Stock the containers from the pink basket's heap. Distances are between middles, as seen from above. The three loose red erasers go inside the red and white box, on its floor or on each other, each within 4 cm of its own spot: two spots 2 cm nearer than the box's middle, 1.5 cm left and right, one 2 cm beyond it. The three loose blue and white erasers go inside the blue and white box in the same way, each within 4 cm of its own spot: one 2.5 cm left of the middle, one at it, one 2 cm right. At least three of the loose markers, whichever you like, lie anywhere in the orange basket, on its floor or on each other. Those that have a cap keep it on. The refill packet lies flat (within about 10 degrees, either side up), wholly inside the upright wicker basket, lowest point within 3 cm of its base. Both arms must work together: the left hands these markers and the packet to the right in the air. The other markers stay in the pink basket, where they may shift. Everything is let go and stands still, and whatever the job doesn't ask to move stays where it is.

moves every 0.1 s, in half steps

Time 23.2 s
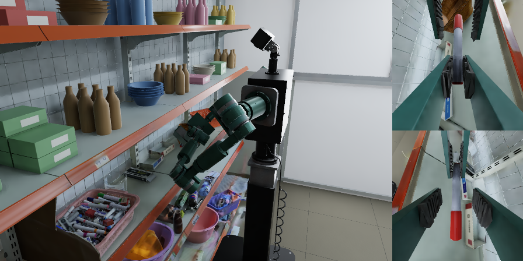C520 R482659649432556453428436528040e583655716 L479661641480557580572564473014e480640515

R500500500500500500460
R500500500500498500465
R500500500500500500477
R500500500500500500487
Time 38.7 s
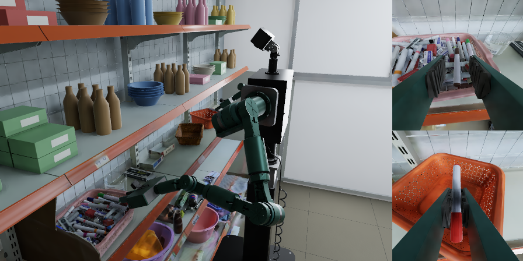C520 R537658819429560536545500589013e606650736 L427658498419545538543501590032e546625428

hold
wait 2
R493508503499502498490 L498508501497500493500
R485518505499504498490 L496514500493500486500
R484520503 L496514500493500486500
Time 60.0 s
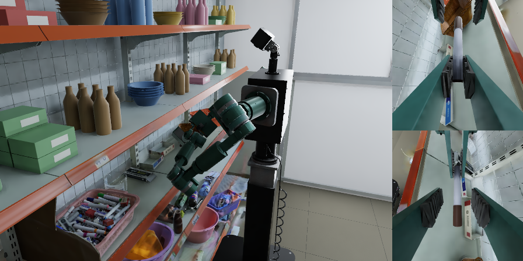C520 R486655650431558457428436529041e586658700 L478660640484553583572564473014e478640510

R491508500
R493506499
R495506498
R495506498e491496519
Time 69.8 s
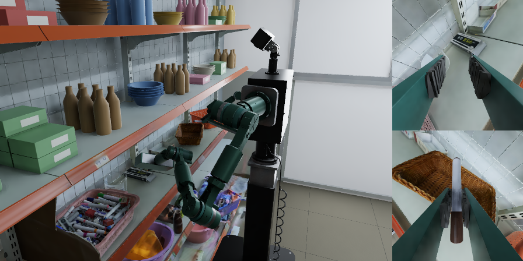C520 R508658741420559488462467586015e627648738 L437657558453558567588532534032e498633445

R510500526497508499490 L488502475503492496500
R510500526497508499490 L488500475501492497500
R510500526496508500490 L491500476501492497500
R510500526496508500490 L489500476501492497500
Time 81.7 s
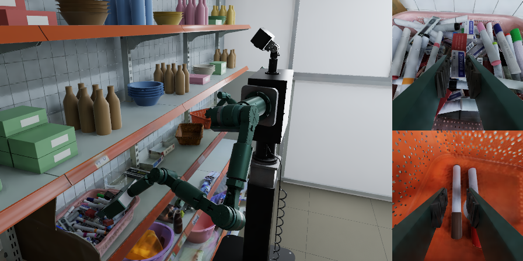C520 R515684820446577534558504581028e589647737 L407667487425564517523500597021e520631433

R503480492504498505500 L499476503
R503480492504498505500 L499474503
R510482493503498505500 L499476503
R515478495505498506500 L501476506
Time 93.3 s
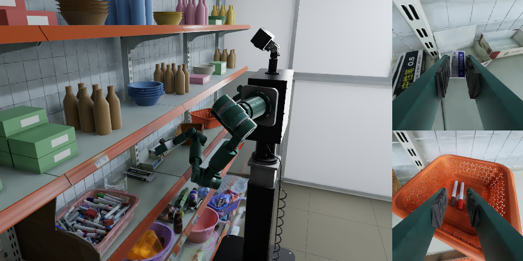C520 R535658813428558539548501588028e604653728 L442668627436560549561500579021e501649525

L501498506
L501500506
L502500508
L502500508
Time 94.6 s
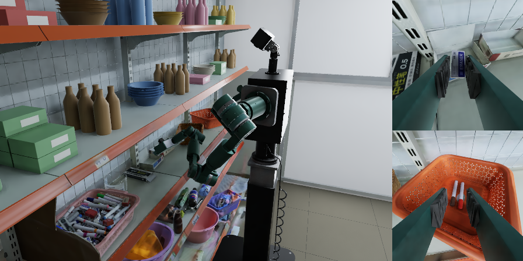C520 R535658813428558539548501588028e604653728 L440669631437562547560500580021e497645530

L485506516495496494490
L483508517494494492490
L480506518494494492490e475470532
L482508517494496492490e471468529
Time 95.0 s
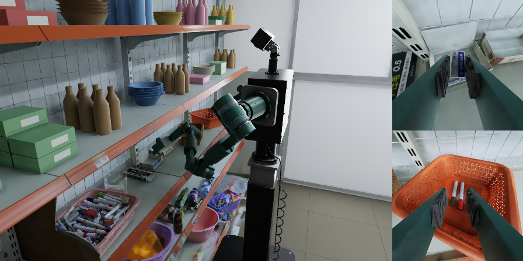C520 R535658813428558539548501588028e604653728 L437671635440568542557500582021e495640537

L484506514495496494490
L484508514495494494490
L485512516497494493490
L485512516497496493490
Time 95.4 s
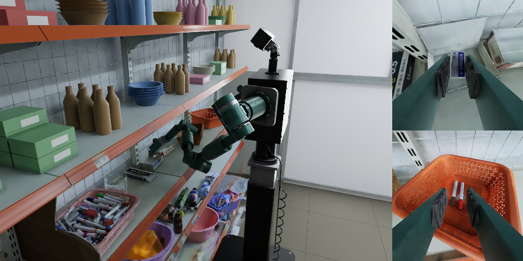C520 R535658813428558539548501588028e604653728 L433674637442573536553501585021e492635543

L486514518494496492490e481466526
L489510514497496493490e480468523
L489508510498496496490
L491514509496498497490
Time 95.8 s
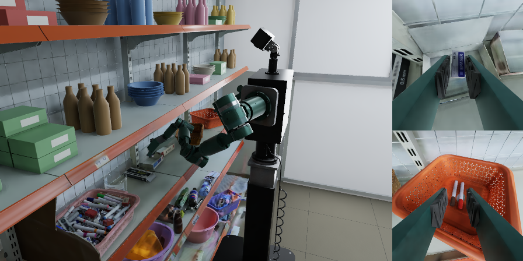C520 R535658813428558539548501588028e604653728 L430677640444576532550500587021e489629548

L493514510498498496490
L495512509498498496490
L497512508498498496490e488480512
L496510506498498496490e487478510
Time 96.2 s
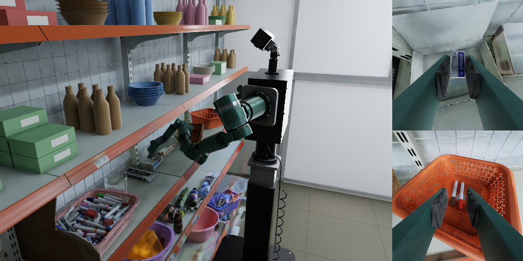C520 R535658813428558539548501588028e604653728 L430680642446579530549500587021e489626551

L495504504
L496506502
L498510501
L498510501
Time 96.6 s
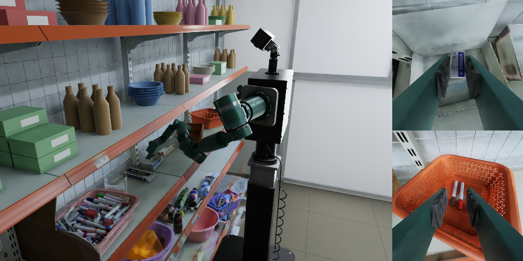C520 R535658813428558539548501588028e604653728 L428681642446579530548500587021e488625552

L499508503
L498508501e489490501
L498508501e487488500
L498508501
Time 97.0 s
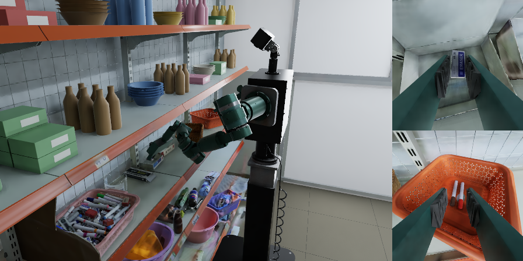C520 R535658813428558539548501588028e604653728 L429684642446579530549500587021e488624552

L498508501
L500504500
L500504500
L498508501
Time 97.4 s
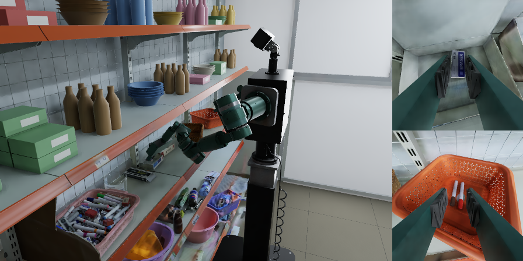C520 R535658813428558539548501588028e604653728 L428685642446579530549500587021e488624552

L498508501e493490503
L500508500e490490502
L498506501
L498504501499500498514
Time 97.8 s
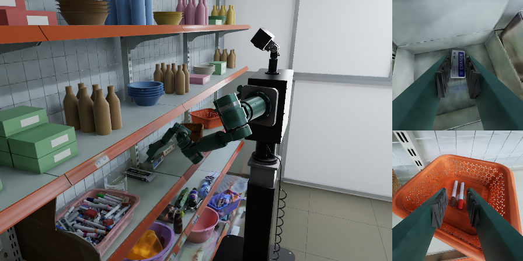C520 R535658813428558539548501588028e604653728 L428686642446579530549500587022e487623552

L500500500499500498511
L500500500500500500507
hold
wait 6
L504488498502500504500
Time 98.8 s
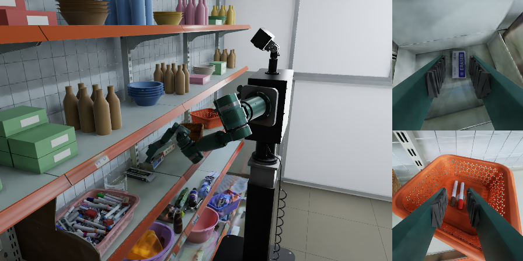C520 R535658813428558539548501588028e604653728 L428686642446579530549500587032e486623551

L508476498504500509500
L507476497504500509500
L507480490504500509500
L507480488504502509500
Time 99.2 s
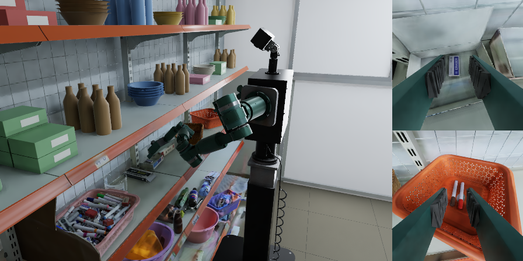C520 R535658813428558539548501588028e604653728 L430680643441573534550500587032e485626547

L508480485504502509500
L508480485506502508500
L507484488503502507500e484506475
L508488485503502505500e482504475
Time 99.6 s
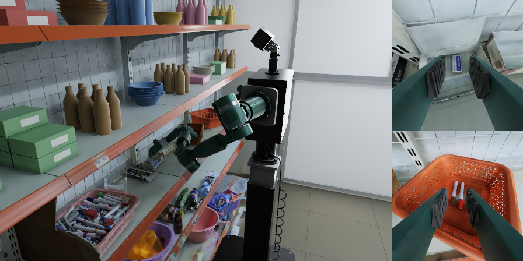C520 R535658813428558539548501588028e604653728 L433676640438569538551500586032e483629541

L513486481502504504500
L514488478502504504500
L512490479503504505500
L512490479503504505500
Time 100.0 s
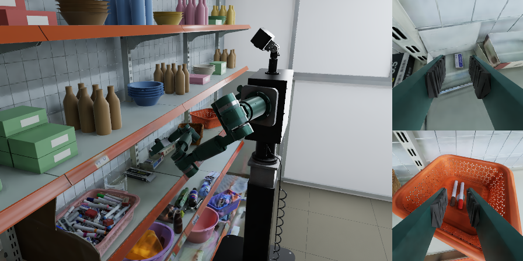C520 R535658813428558539548501588028e604653728 L436673636437566541554500584032e481631535

L515490480502504504500
L515490480502504504500
L507494488
L507496486501502502500
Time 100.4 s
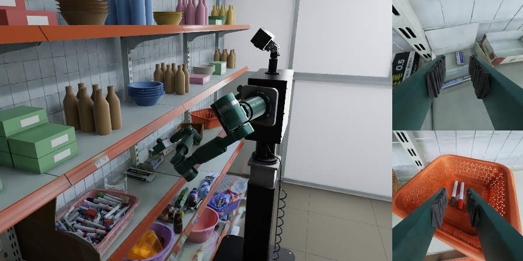C520 R535658813428558539548501588028e604653728 L438671633437564544557500582032e480634530

L510494480501504502500
L512494474501504502500
L512494474502504504500e506518471
L511496475e507518472
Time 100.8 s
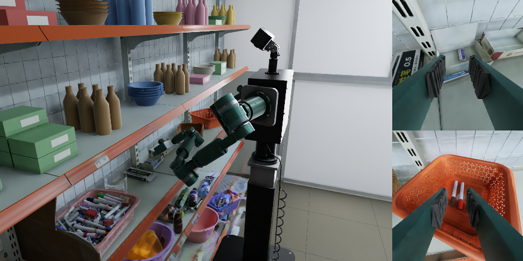C520 R535658813428558539548501588028e604653728 L441669628437562546559500581032e480636525

L512496474503502501500
L510494480
L503498479
L499498474
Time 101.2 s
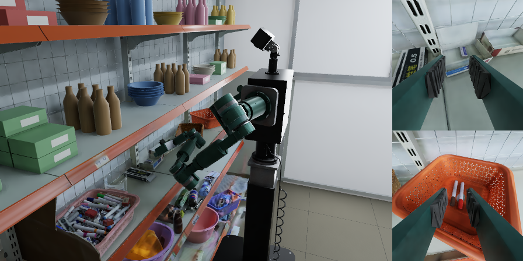C520 R535658813428558539548501588028e604653728 L443668623437561548560499580032e480638520

L497498470499500503500
L498496472
L500498480
L495498480
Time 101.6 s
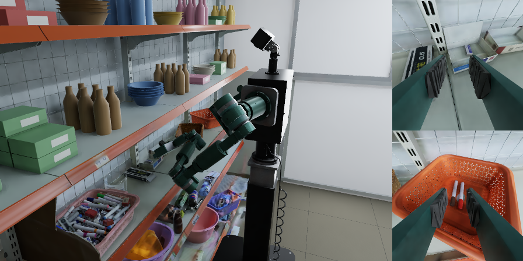C520 R535658813428558539548501588028e604653728 L443668618436560548560500580032e479639515

L493498475
L492498473
L492498473500498500500
L491500476e505510478
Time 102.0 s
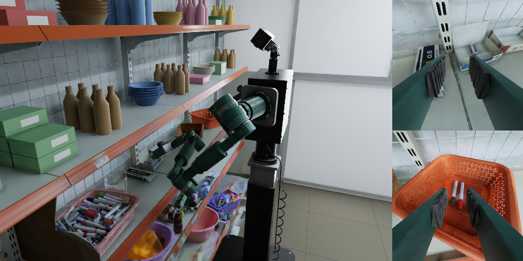C520 R535658813428558539548501588028e604653728 L441667613436560548560500580032e478640510

L491500476e507510477
L492498473500498500500
L491498471
L492500473500498500500
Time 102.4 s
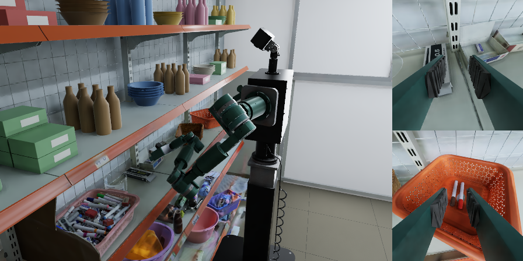C520 R535658813428558539548501588028e604653728 L439667607436560547559500581032e479641505

L491500476
L490498474500498500500
L492498473
L492498473500496500500
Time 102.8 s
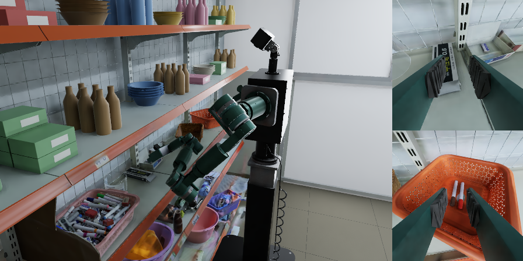C520 R535658813428558539548501588028e604653728 L438666602435560546558500582032e478641500

L489498472
L491498476
L493500475
L492500473500498500500
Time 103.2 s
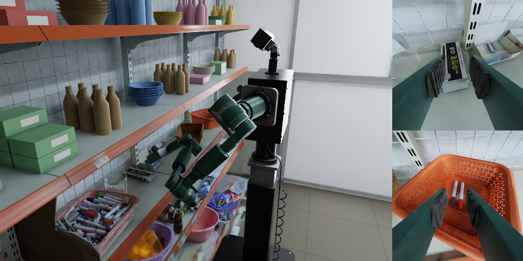C520 R535658813428558539548501588028e604653728 L435666596434560545556500583032e478641495

L489498472
L490498474500498500500
L491498476e509506481
L493498475500498500500e510506480
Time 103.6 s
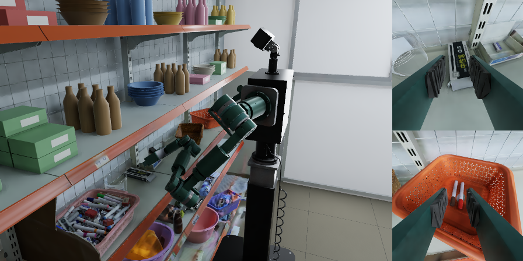C520 R535658813428558539548501588028e604653728 L433666590433560544555500584032e479641490

L492500473
L492500473500498500500
L492498473
L491498476498498501500
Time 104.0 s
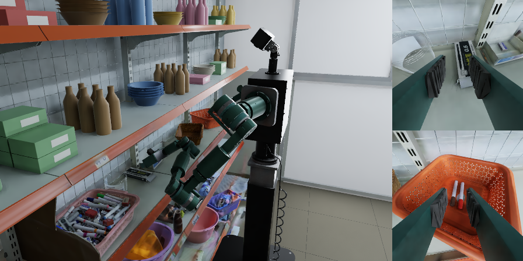C520 R535658813428558539548501588028e604653728 L432665584433560543554500584032e479640485

L491498476
L493498475500498500500
L492500473
L490498474500498500500
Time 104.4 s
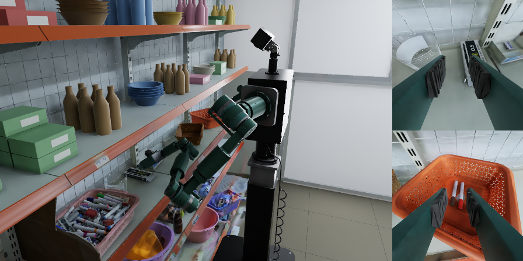C520 R535658813428558539548501588028e604653728 L430665579432560542553500585032e479640480

L490498474e512504479
L493498475500498500504e515506480
L493500475
L492498473501498502500
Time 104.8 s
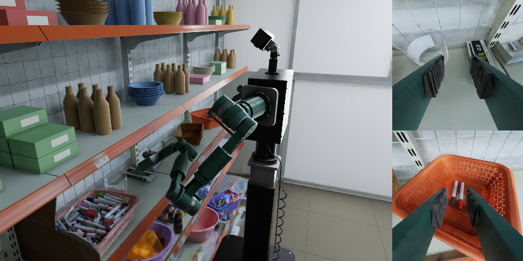C520 R535658813428558539548501588028e604653728 L428664573431560541551500586035e481639475

L492498473
L491500476
L491498476500498500500
L493498475e509500482
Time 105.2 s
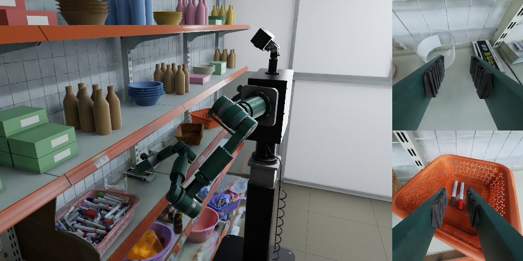C520 R535658813428558539548501588028e604653728 L426664568430559540550500586035e482638470

L492498473500496500500e511502482
L492500473
L491498476
L493498475
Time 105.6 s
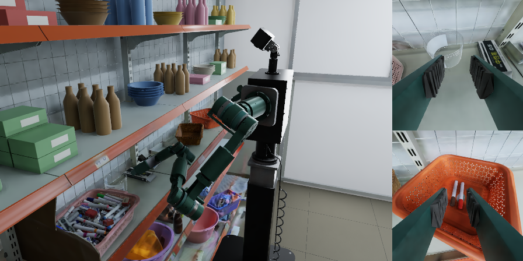C520 R535658813428558539548501588028e604653728 L424663562430559539549501587035e483637465

L492498473500498500500
L492500473e514500482
L493498475e514502482
L493500477500498500500
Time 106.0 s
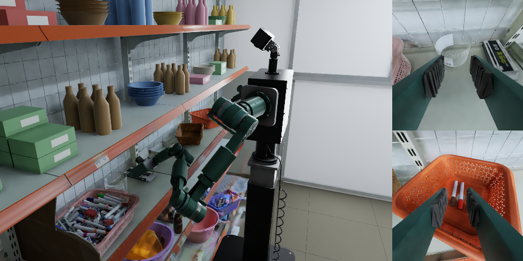C520 R535658813428558539548501588028e604653728 L423663557429560538548500588035e486636460

L491500476
L490498474500498500500
L492498473
L492498473500498500500
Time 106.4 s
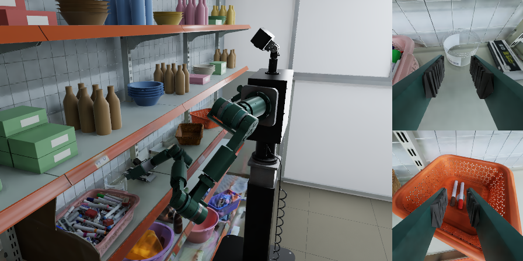C520 R535658813428558539548501588028e604653728 L421663551429559537547501588035e487634456

L493498475
L493498475500498500500e513498485
L492498473e515498484
L493500475500498500500
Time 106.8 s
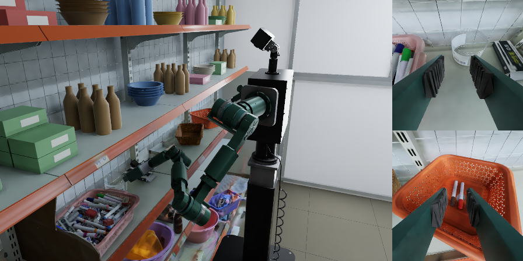C520 R535658813428558539548501588028e604653728 L419662546428559536546500589035e489633451

L492500473500496500500
L491498476
L491498476
L493498475
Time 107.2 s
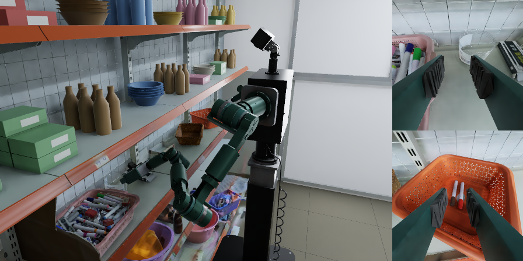C520 R535658813428558539548501588028e604653728 L417662540428559535544501590035e490630447

L492498473500498500500
L492498473
L493500477
L493500475499498498505e512496488
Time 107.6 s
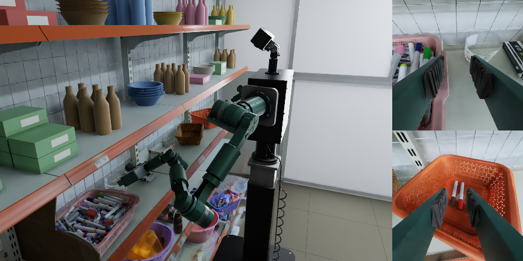C520 R535658813428558539548501588028e604653728 L415661535427559535544501590037e492626442

L492498473500496500505e514498487
L492498473
L493498475
L491498476
